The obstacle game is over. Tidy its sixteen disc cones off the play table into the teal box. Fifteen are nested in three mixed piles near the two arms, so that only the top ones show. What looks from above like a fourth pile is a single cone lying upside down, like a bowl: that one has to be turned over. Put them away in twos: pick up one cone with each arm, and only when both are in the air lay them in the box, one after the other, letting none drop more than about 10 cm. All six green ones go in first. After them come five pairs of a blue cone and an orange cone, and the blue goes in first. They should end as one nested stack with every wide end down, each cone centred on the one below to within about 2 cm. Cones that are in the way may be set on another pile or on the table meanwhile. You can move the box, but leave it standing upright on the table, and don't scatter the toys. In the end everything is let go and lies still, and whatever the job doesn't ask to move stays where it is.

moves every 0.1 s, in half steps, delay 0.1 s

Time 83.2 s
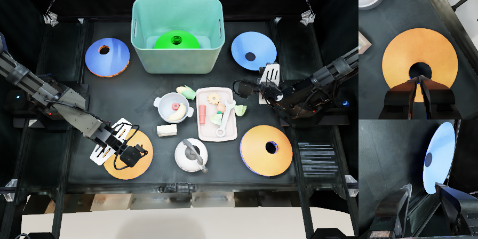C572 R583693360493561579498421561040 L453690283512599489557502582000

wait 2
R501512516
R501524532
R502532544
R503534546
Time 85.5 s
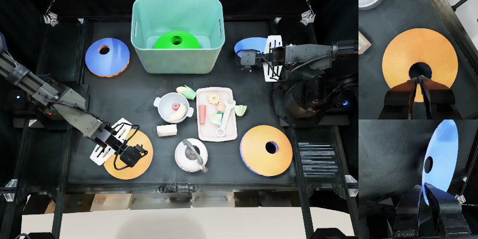C572 R584685368501588547502453588003 L453690283512599489557502582000

R472452501470534509499
R472454501473534510499
R473456503476536511499
R474458504478536514499
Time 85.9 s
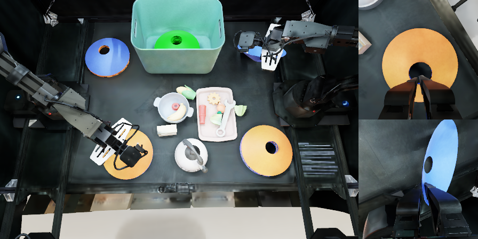C572 R583679366507595529524470592003 L453690283512599489557502582000

R474458504480536513499
R474460504481536515499
R473462505484538515499
R473462505486538516499
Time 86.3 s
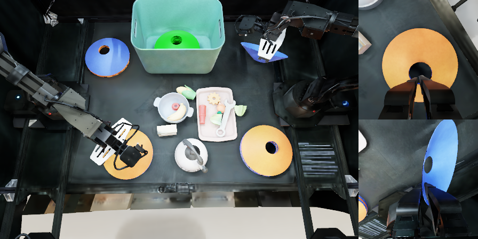C572 R580674365507599515546484587003 L453690283512599489557502582000

R473462505486538516499
R474462507487538517499
R472462508488540519499
R472464508490540518499
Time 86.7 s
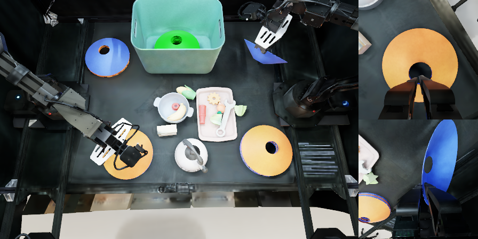C572 R577670365503600504567495574003 L453690283512599489557502582000

R472464508490538518499
R478472507495524515499
R483478506499510510499
R485482507503500508499
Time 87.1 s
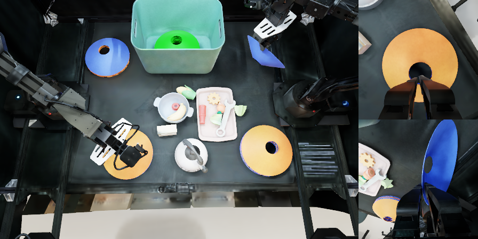C572 R575667364497600498581504558003 L453690283512599489557502582000

R485484507504498507499
R487484506504498507499
R487484506504498507499
R489488505502498506499
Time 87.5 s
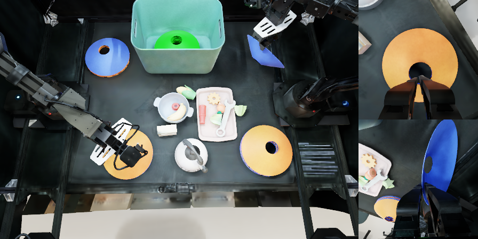C572 R574666365496600498581504558003 L453690283512599489557502582000

R492492503
R497496502
hold
hold
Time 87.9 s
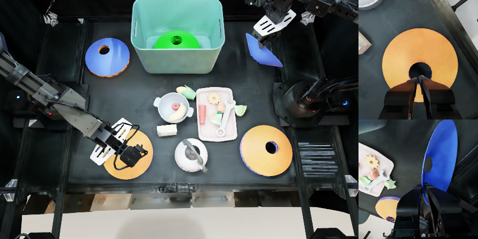C572 R573665365494600499581506559003 L453690283512599489557502582000

hold
hold
R493490500491500513499
R487480499483500525499
R485474498476502534499
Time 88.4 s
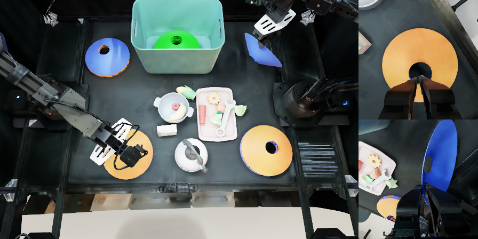C572 R572664365489599496580511559003 L453690283512599489557502582000

R482474497473502536499
R481478496471502537499
R480484494470502535499
R478492495470502535499
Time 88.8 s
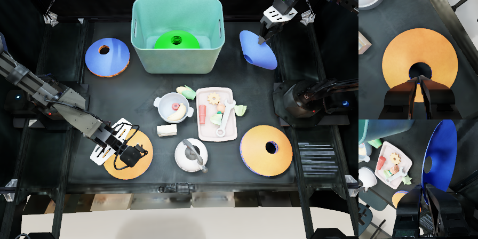C572 R570660365468593482575537556003 L453690283512599489557502582000

R479498492470502535499
R480508491468502535499
R481514488466500536499
R481522488466500536499
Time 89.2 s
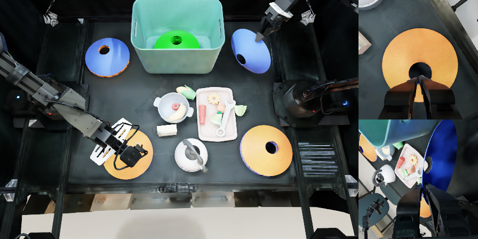C572 R566659366449580469564560549003 L453690283512599489557502582000

R481526488467500538499
R481532488467500538499
R481538488467500538499
R488528489476502525523
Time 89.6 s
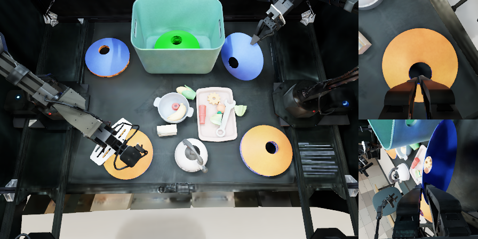C572 R563663366433561457547579538003 L453690283512599489557502582000

R495516489483502511523
R510510505493500500527
R525512520498500497514
R539524532501500494515
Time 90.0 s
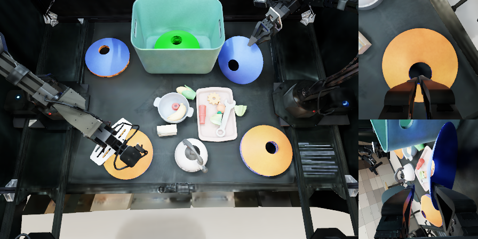C572 R563666367430554454543584532032 L453690283512599489557502582000

R549536536503498493509
R548548534501498494512
R545554530501498494509
R539560525503500493513
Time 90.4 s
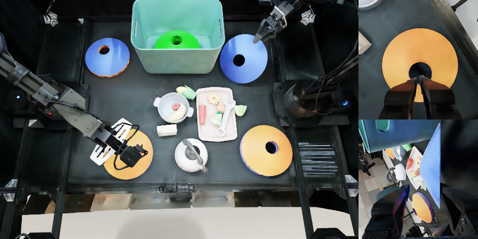C572 R571673374432558455547581535049 L453690283512599489557502582000

R533560522503500493509
R528564518503500493508
R523566514503498493500
R521570510503498493500
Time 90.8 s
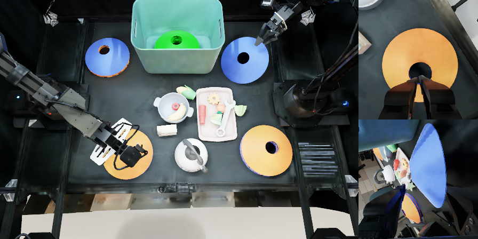C572 R577684379435563458550578538062 L453690283512599489557502582000

R516570506502500492500
R511564502502500492500
R508560497500500493500
R523536502
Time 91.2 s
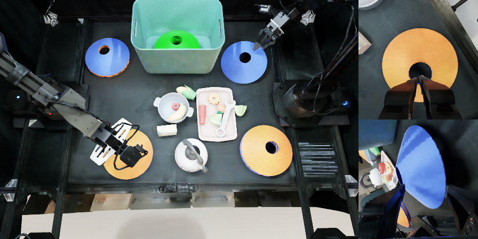C572 R580696383438568461555573541063 L453690283512599489557502582000

R540514510
R549496521
R550488527
R532456513511500491485
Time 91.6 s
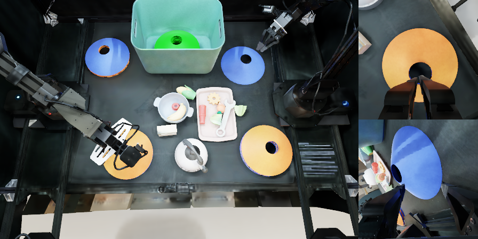C572 R587699387439569461556572541063 L453690283512599489557502582000

R515426498520502480485
R490430480529502472479
R475454464529502472487
R464478454529502472482
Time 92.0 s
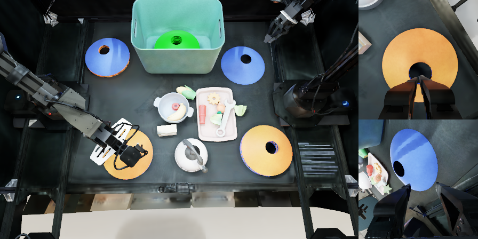C572 R589689389448581474566558547040 L453690283512599489557502582000

R463488453528502470487
R461494449528502470482
R460498447530502469487
R461504449530502469486
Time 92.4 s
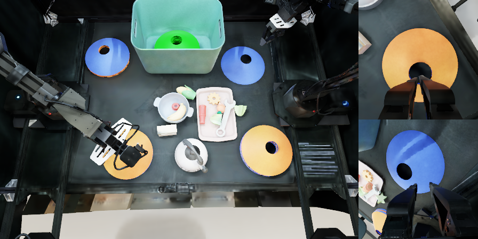C572 R583686383464593492577535554017 L453690283512599489557502582000

R464510451528500470492
R479512466518498479500
R485520472512496485496
R491526478509502487500
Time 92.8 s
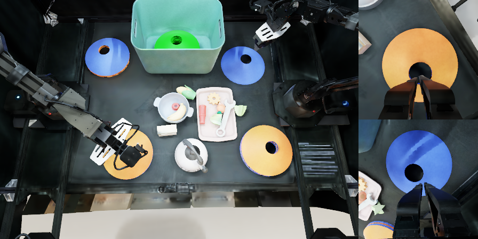C572 R576685377477597508581514556001 L453690283512599489557502582000

R486526474509500487500
R489524476507498489500
R493522478504498491500
R495522482504498491500
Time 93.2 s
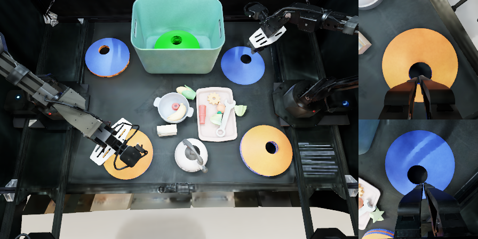C572 R573688375483597514583507556000 L453690283512599489557502582000

R495522482502500492500
R496524479504498491500
R498524482502500492500
R502520485500498493500
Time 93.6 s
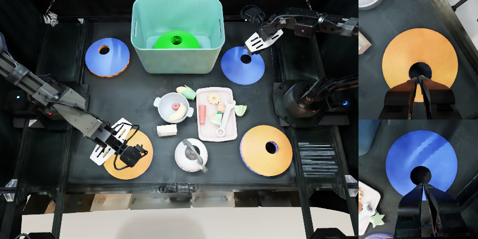C572 R571690374485597518583503555000 L453690283512599489557502582000

R506516487498498494500
R507514489497500495500
R507514489
R508514490
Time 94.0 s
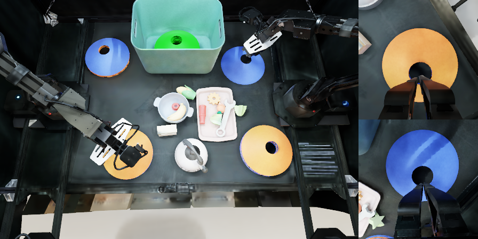C572 R571690373486597518583501555000 L453690283512599489557502582000

R507512489
R506510491
R504506495
R503504498
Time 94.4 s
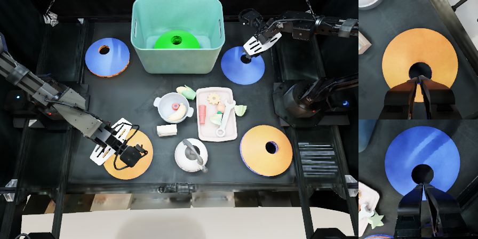C572 R571691372488598517583501555000 L453690283512599489557502582000

hold
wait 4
R498520504498500497500 L500518496502500503500
R495540508496500493500 L500534496504500507500
R494548509496500493500 L501538494504500507500
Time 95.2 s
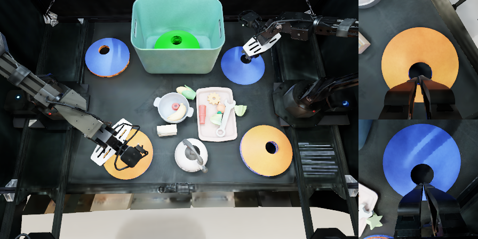C572 R572694372490598516583500555000 L453692283511599490557502582000

R493548507494500494500 L506534494
R493536507 L507524493
R493528507 L507516493
R493516507 L506510494
